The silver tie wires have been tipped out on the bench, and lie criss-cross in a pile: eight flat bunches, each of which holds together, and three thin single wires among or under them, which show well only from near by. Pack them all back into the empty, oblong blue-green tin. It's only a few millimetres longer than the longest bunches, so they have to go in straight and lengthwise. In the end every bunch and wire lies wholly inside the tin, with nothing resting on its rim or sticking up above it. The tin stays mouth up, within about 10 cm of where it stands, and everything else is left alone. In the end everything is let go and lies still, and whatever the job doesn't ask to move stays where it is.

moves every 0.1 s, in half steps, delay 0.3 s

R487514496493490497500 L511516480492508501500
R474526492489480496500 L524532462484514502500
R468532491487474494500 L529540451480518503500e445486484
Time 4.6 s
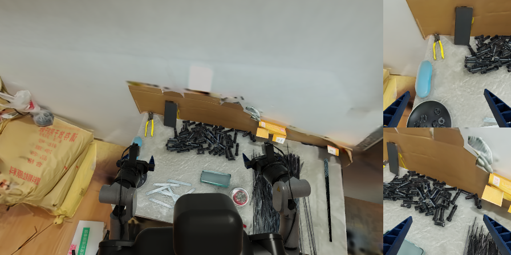C561 R573765369475556579596502529101e587755257 L441767364509558581599502488101e431763256

R468534489485472494500e547468517 L532540446480520503500e431480484
R477524493489482496500e546468511 L516530461487516506500
R481526493491482491500 L522530462486516504500
R470532488489476492500 L527536453483518505500e453480497
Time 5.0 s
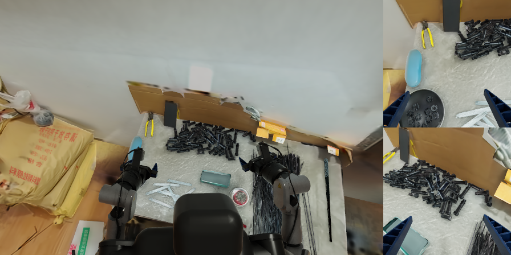C561 R567770367465562570590502543101e590753259 L446774357516566573598500478101e425762254

R474526492489480494500 L524532458484516504500e445476500
R474526492489478492500e530470526 L522532458485516508500
R470530490488474490500e535464531 L529538451483518509500
R476528492490478489500 L528530457485518506500e459478512
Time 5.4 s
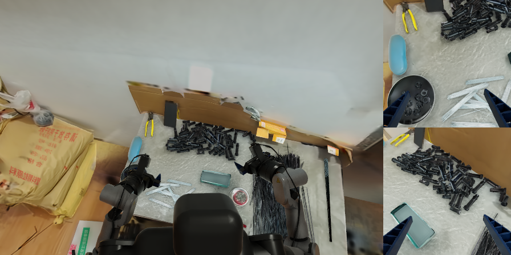C561 R562776365459570558582501557101e597747263 L451781347522575562594500466101e416759253

R472528492491478491500 L528530459485518506500e450472518
R468532491490476489500 L527538453483520511500
R472526492493480491500e517472534 L526536458485516508500
R472526492493478491500e520466535 L524536458485516508500e468476527
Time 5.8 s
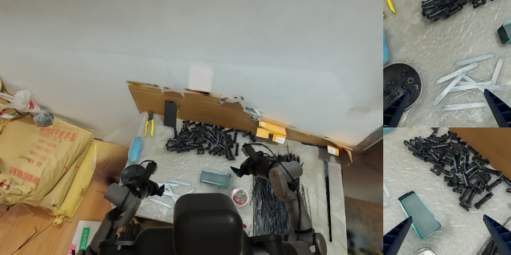C561 R556782363455577545572501570101e601742269 L457788338525583550589501455101e409755255

R476534490490474485500 L525540452481520511500e460468541
R474528492492478489500 L522534458485518510500
R469528493494476487500 L511516482493508505500
R462538488491470483500e490478554 L501506496e477476520
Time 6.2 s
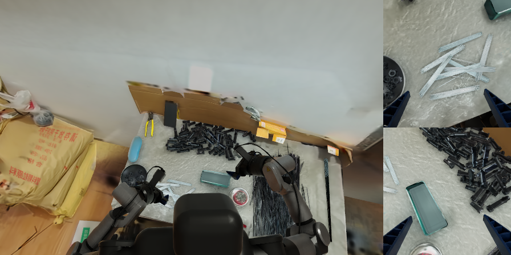C561 R551787361454582535561501579101e603739275 L462795330525589538584500446101e404752258

R458538488492468485500e489474556 Le469468521
R470530492494474485500 L496502501
R475524494496480486500
R484512499499488494500 Le478474518
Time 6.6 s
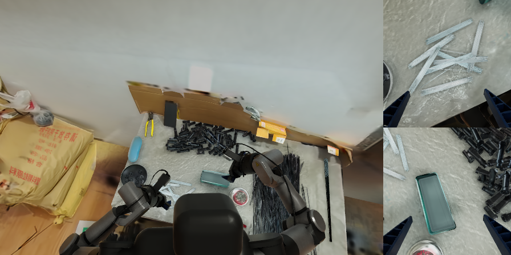C561 R544795358457588521544500590101e600737284 L464798326524591533581499441101e401748263

R488512498497490496500e501478522 Le469462523
R487514496497490494500e502474526 L496500501
R491512497499488492500
R490510498499490494500 Le477466522
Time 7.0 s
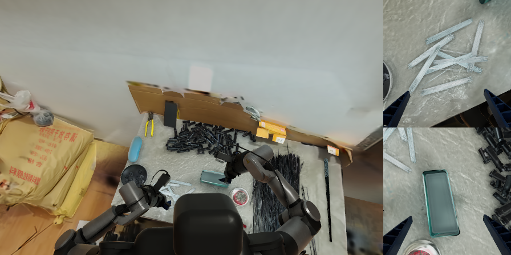C561 R539799357461591513532501595101e597734291 L464798326524591533581500441101e397744266

R490510498499494496500 Le472458527
R491508497499494496500e499486516 L496500501
R493508497499492496500e499480518
R496508501499492494500 Le481468519
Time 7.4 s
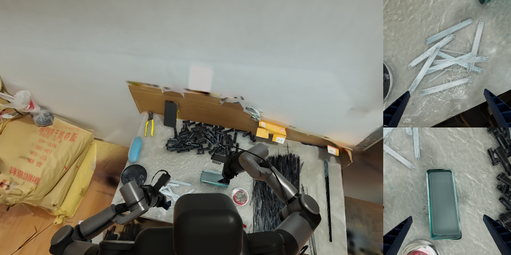C561 R538801356464593510526500596101e597732294 L464798326524591533581500441101e395741269

R496506501 Le479462523
R496502501 L496500501
hold
hold
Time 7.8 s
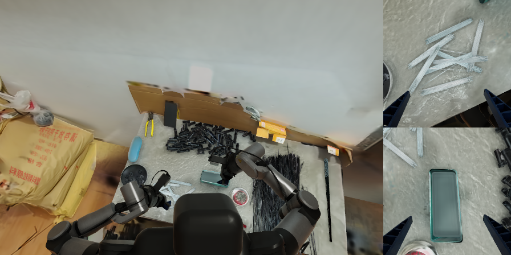C561 R536803355466594507521500598101e596730297 L464798326524591533581500441101e392737271

hold
hold
hold
hold
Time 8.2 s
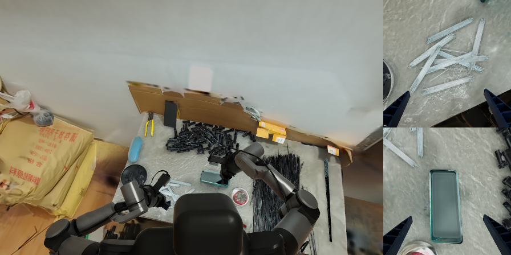C561 R536803356466594507521500598101e596730297 L464798326524592532581500441101e391735272

hold
hold
R494522499500500500495
R489544496500500500495
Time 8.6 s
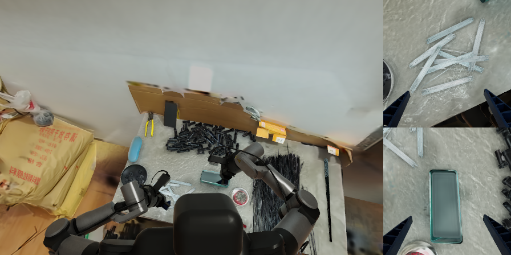C561 R536803356466594507521500598101e595731297 L464798326524591533581500441101e391734273

R486560490500500500490
R488558490500502500493
R491542491
R495534495
R500532498
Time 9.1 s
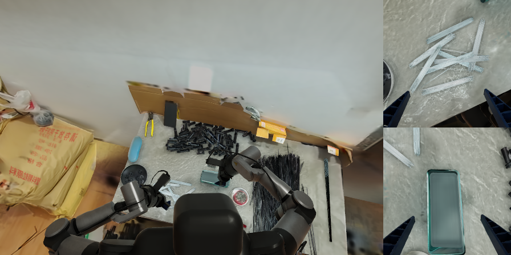C561 R534813355467594508522499598091e593734296 L464798326524591533581500441101e391734273

R499532496
R499522496
R500516498
R500516498
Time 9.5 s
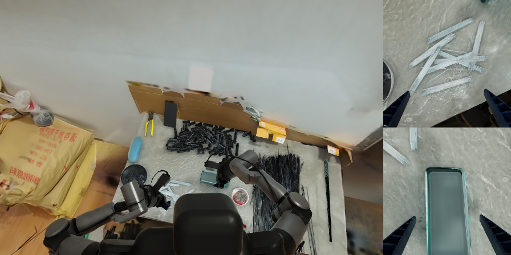C561 R533818355467594508522499598091e591737296 L464798326524591533581500441101e391734273

R500516498
R500516498
R502514498
R502514498
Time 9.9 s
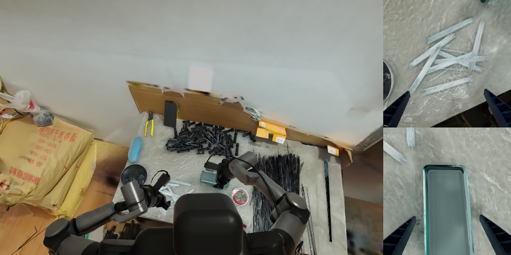C561 R533822355467594508522499598091e589738296 L464798326524591533581500441101e391734273

R500512498
R500508498498500500462
R500504498498500500462
R500500500500500500476
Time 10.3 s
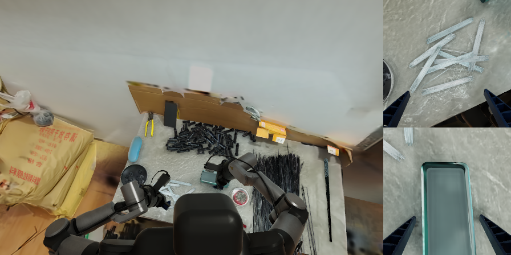C561 R533824355467594508522500597091e588739296 L464798326524591533581500441101e391734273

R498498500500500500490
R500498500500500500490
R500500500500500500490
hold
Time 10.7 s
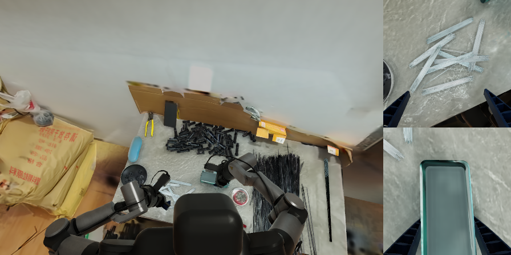C561 R533825354467594507522500597064e588739296 L464798326524591533581500441101e391734273

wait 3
R500486500 L501502504500512500500
R500470500 L501504508500522500500
R496470488500488500490 L498506512500528500500
R491476479502476502490 L500506510500530500500
R487488468500468500490 L498506512500530502500
R488498459500464500490 L500508512500532502500e495474523
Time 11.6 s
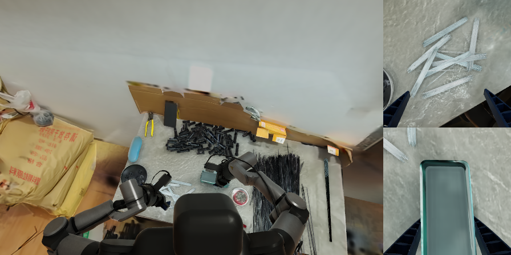C561 R533822354467594507521500598064e589738296 L465798327528591529573499432101e390732274

R485500458500462500490 L500506514500534500500e496476525
R487500457500462500490 L498506514500534500500
R485500458500462500490 L499506516502534500500
R486498462500466500490 L498506514500532502500
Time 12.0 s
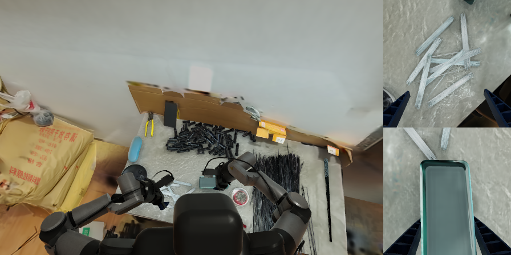C561 R530820347466594499497500600064e590737296 L465799328534591522554499416101e389728278

R490498477498478500490 L497504509500518502500
R494508485498486500490 L501504508500518500500
R494516487500488500490 L503506506500522500500
R494518485500488500490e495496507 L502504510500520500500
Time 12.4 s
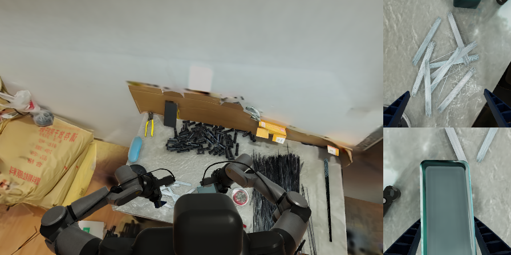C561 R527820339467594490470500596064e590736296 L465800331538591513532500405101e390725282

R498512490500492498490e499492508 L501504506500512500500
R504510497 L499504506500512500500
R500510502 L503504504498518500500
R500512500 L501504508498520500500
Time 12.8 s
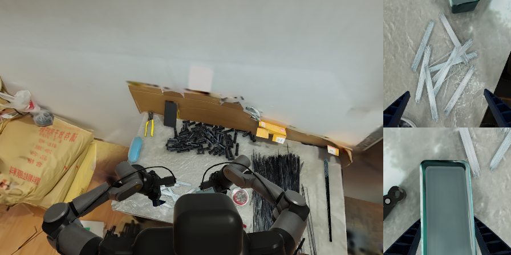C561 R526822336468594488464500593064e589736297 L466801332540591508520500402101e391725285

R500510500 L501504508500516500500
R500506500500500500520 L501504508500520500500
R500504498500500500520 L503506508500528500500
R500502498500500500514 L502504510500520500500
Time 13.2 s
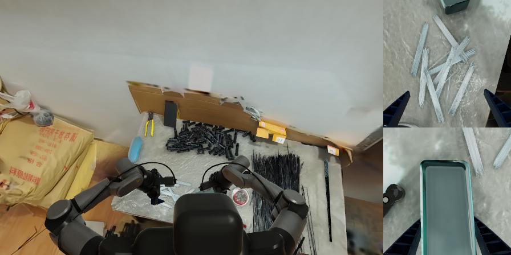C561 R527824336468594487463500593064e589736298 L466802333541591503507500400101e393725287

L501502504500506500500
hold
hold
hold
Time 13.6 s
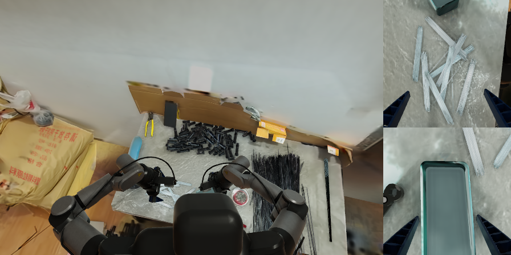C561 R526824337468594488463500593082e589736298 L466802334541591497493500400101e395725290

R500478498
R500456500
R509436509500502502500
R516428512501504504500
R514452510
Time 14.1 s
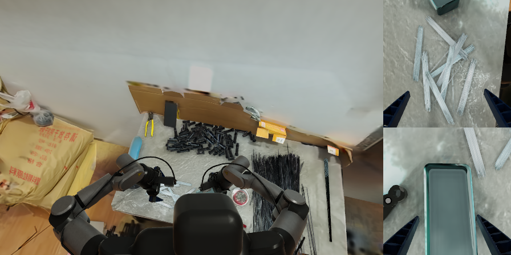C561 R526821335469594487463501593082e590735298 L466802334541591497493500400101e395725290

R529468516499506504505
R548468521497512509505e535464492
R561468529499516506500e539460490
R563470527499514506500 L504506497500510500487
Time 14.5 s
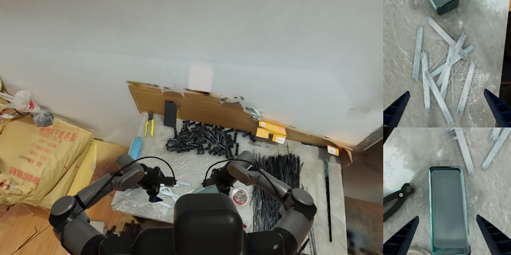C561 R529811337466593487465500593083e595730297 L466802334541591497493500400101e395725290

R559466527498514510500 L507510495500518500487
R563468529497516509500 L505512495498516500493
R563470527497516509508 L505512495498518500483
R563468527497516509508 L507514495500522502484
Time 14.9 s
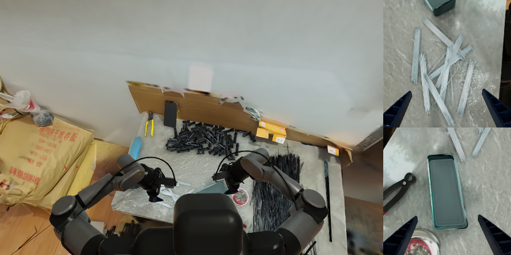C561 R541804342458590489474500597086e602724295 L467804333541591494485501401089e396726291

R563468525499516508505 L508514497500522502491e516494522
R561468525500516510505 L508514497500522500482e516494522
R565468524498516510500 L506514497500524500482
R563468527499516508500e514472498 L507516495500524500490
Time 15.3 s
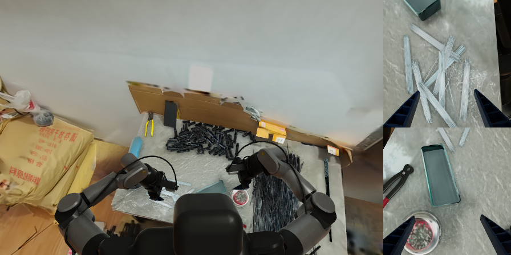C561 R551799346452587492483500599094e606720292 L469806331540591489472500404074e399727294

R554470524499514508500e510472500 L505514495500520502481
R548474521501510506500 L506512497498516502482
R537480517501508504500 L504510499500514500490
R529482516501508504500 L502506500500512500500e508488515
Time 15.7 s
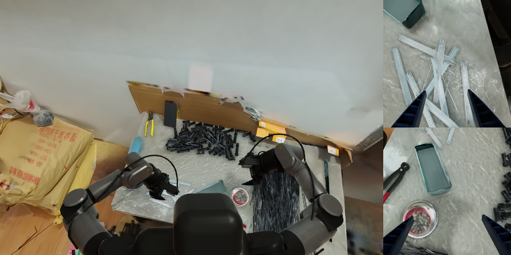C561 R563792351445583496493500600098e609717290 L471809330537591482456501410052e403727297

R523484515501506504500 L500506500500508500500e506486515
R520484511501506504500 L497504505500506502500
R514488510e503482506 L496504503
R507494505e503482506 L502504500500508500482
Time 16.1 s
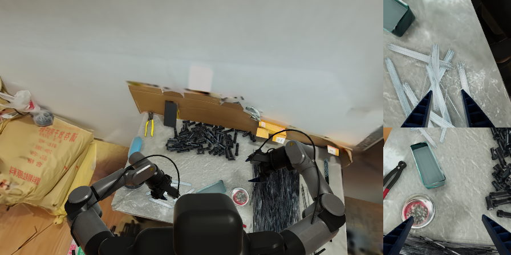C561 R571789354442582499499500600098e610714291 L472811329535591478446501416039e405727299

R505498503 L502508500500514500482
R500496502 L502510500500514502490
R500496502 L504508499500512502500e515490518
L504508499500514500500e515488518
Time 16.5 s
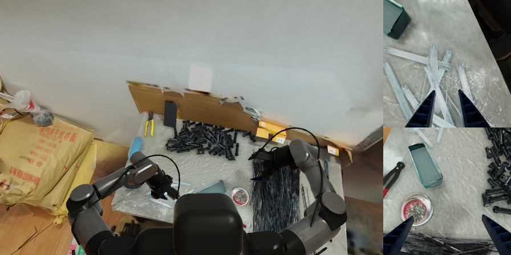C561 R572788354441581500501500600098e610712291 L473812328533591476440500420022e407727301

L500506502500510500500
L499502504
Re501488504 L497500505
Re501488504 L497500505
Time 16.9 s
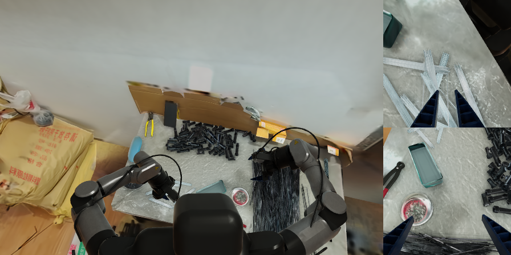C561 R572788355441581500501500600098e610712291 L474814327531591473433500425021e409726303

L497500505
L496500503
hold
hold
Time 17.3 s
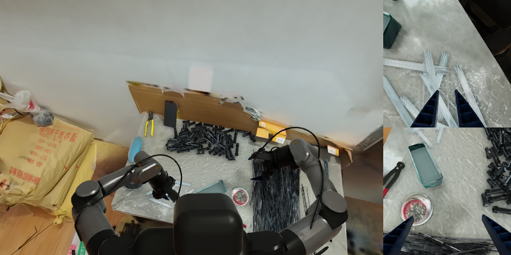C561 R572787355441581501501500600098e610711292 L474814327531591472433500426021e410726304

hold
hold
hold
hold
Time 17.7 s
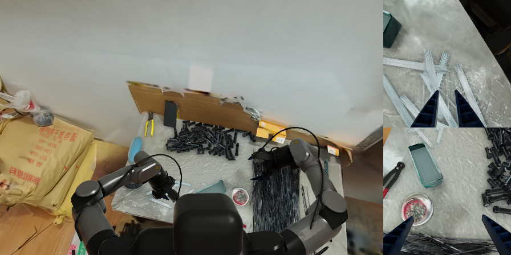C561 R572788355441581500501500600098e610711292 L474814327531591472433500426021e410726304

hold
L498504500
L496508501
L496508501
L496508499
L496510499
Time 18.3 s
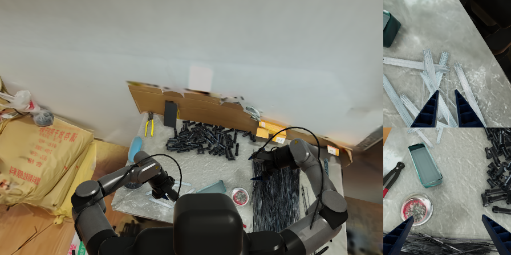C561 R572787355441581500501500600098e610710292 L473814328531591473433500426021e410726304

L495512497
L495512497e501494504
L496514499e503494506
L492510503
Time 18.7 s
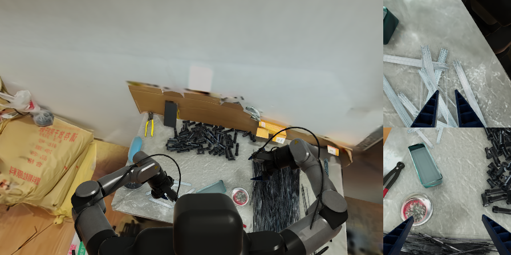C561 R572787355441581500501500600098e610710292 L472815328531591473433500426021e410726303

L496510501
L498512500
L498512498
L500512498
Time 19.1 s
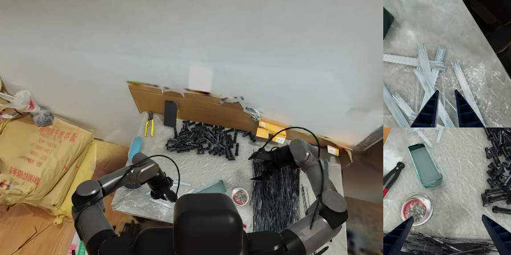C561 R572787355441581500501500600098e610710292 L471818328531591473433500426021e410726304

L500514498
L500512498
L500512498
L502514498
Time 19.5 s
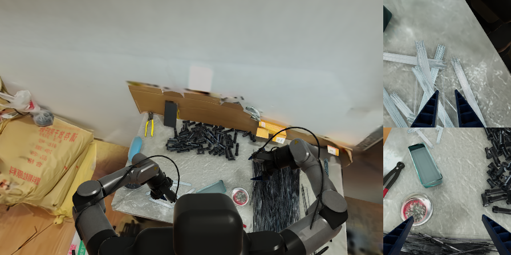C561 R572787355441581500501500600098e610710292 L471820328531591473433500426021e410727304

L500512498
L500512498
L500512498
L501510496
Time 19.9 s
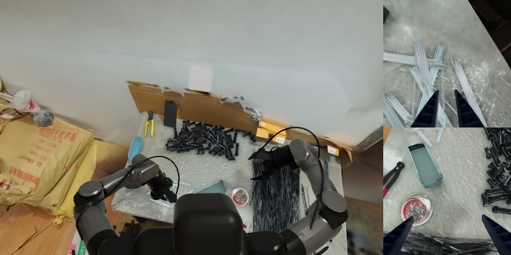C561 R572787355441581500501500600098e610710292 L471821328531591473433500426021e411728303

L502512498
L502514498
L500512498
L500506498
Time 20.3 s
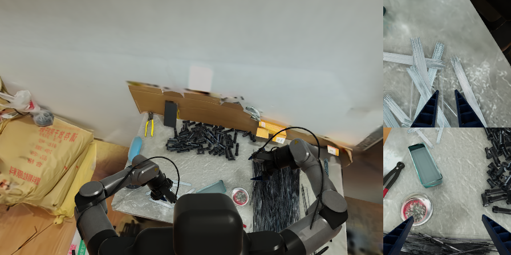C561 R572787355441581500501500600098e610710292 L470823328531591473433500426021e411728303

hold
hold
hold
hold
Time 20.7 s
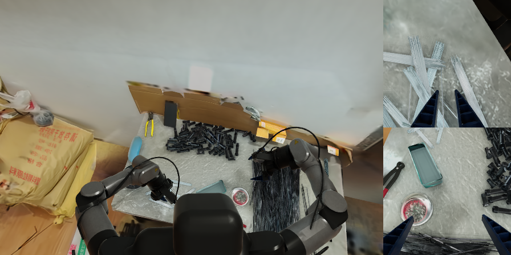C561 R572787355441581500501500600098e610710292 L470824327531591473433500426021e412729303

hold
L500502500500500500479
L500500500500500500479
L500500500500500500491
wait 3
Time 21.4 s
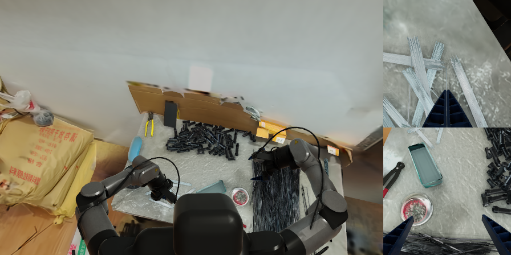C561 R572787355441581500501500600098e610710292 L471825327531591472433500426000e412729303

L500472500
L502444500
L515450506500496498500
L523474507500492498500
L523486503500490498500
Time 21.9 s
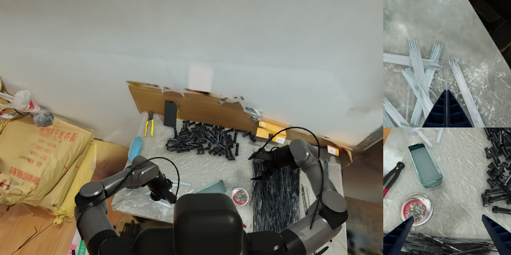C561 R572787355441581500501500600098e610710292 L470822327530591472434499425000e411728303

L521488505502494498500
L517490505502496500500
L515490504500496500500
L516490501500496498500
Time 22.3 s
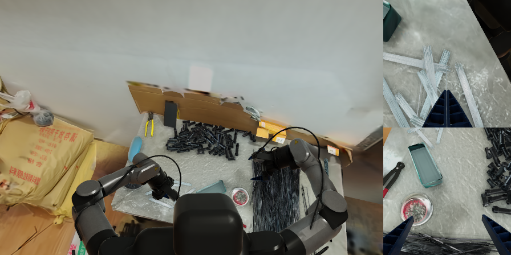C561 R572787355441581500501500600098e610710292 L474817328533591474439499421000e410726304

L516490501502494498500
L517490503
L509494503
L504496501
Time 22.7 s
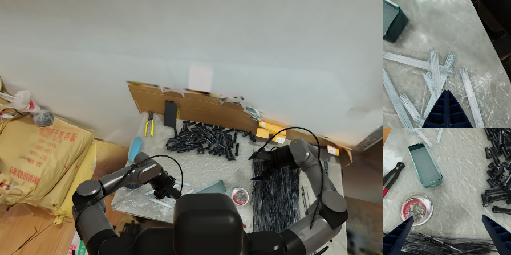C561 R572787355441581500501500600098e610710292 L476816328534591475442499419000e410726304

L502496502
L502496502
L504496501
L504496501
L502496502
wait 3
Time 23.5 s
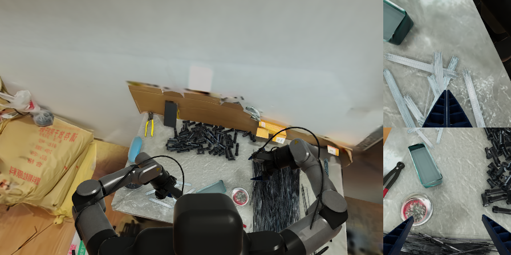C561 R572787355441581500501500600098e610710292 L477815328534591476442500418000e411726304

hold
L521500503498488500500
L542502508498478500500
L560502509500474498500
L564502510502470498500
L568504508502468500500
L570504507500468500500
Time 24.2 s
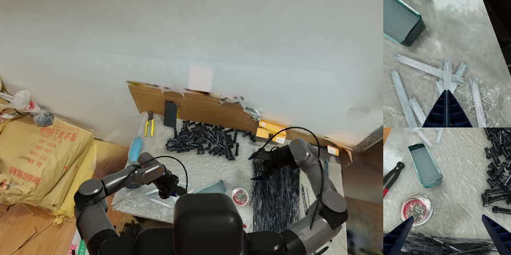C561 R572787355441581500501500600098e610710292 L484815330538591480455499411000e413727305

L574504509500468498500
L575504511500468498500e540528500
L574506509500468498500e542530499
L574506507500464498500
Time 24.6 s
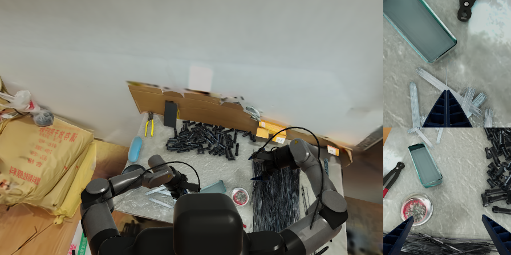C561 R572787355441581500501500600098e610710292 L498815333542591491479500402000e419730306

L569506512500464500500
L570506509500466500500
L565506512500470500500
L554506508500474500500
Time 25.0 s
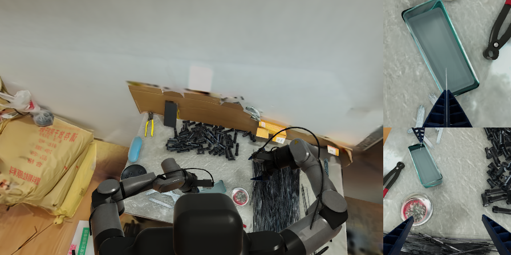C561 R572787355441581500501500600098e610710292 L513816335543590502505500400000e428734307

L540506508500478500500
L523506503500490500500
L517506503500490502500
L517506507500486502500
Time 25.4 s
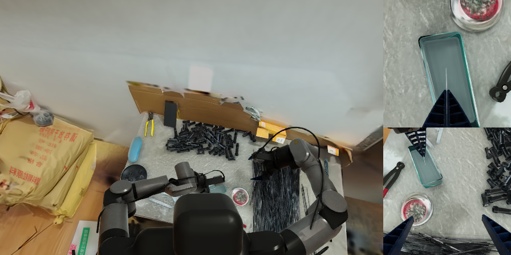C561 R572787355441581500501500600098e610710292 L524816337543590510523500403000e436737307

L523502505500490500500
L515504506500492500500
L513504504500492500500
L511504504500492500500
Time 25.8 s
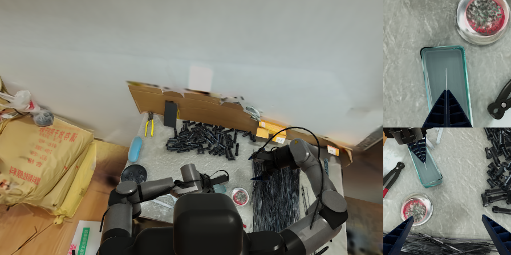C561 R572787355441581500501500600098e610710292 L528817338542590514531500405000e441738307

L510504502500494500500
L509504503498494502500
L509504503498492502500
L507502505
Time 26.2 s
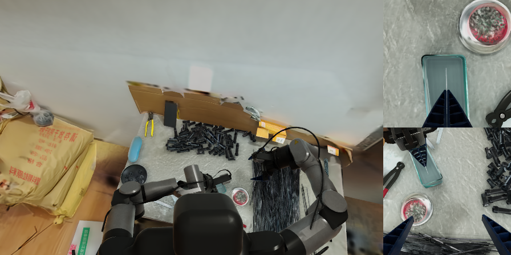C561 R572787355441581500501500600098e610710292 L531817338541590516535500406000e444739306

Le501492508
L496504503e497490509
L494504503
L496504501
